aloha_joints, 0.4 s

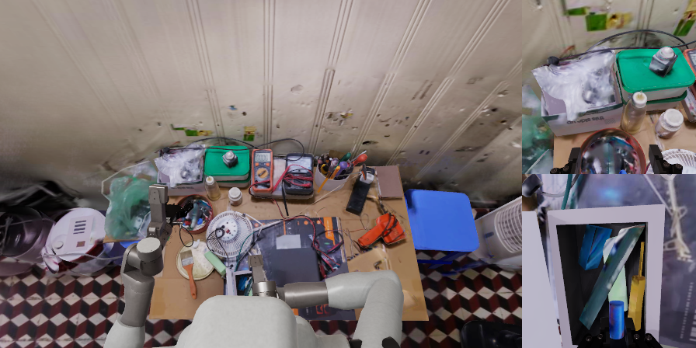R joints 36 29 -96 -111 119 2 -72, 162 4 50, 3 19 -98, 2 -98 -19, 15. L joints 6 25 6 -126 -38 58 19, 472 223 273, 81 -15 -56, -16 -99 2, 70. Camera 55 -35 1292, 44 -2 -90, -6 -100 -1
[0.100, 0.429, 0.108, -2.205, -0.668, 1.020, 0.336, 1.00, 0.620, 0.500, -1.672, -1.943, 2.080, 0.033, -1.249, 0.21]

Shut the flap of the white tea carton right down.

[0.100, 0.429, 0.108, -2.205, -0.668, 1.020, 0.336, 1.00, 0.653, 0.502, -1.705, -1.937, 2.102, 0.017, -1.218, 0.43]
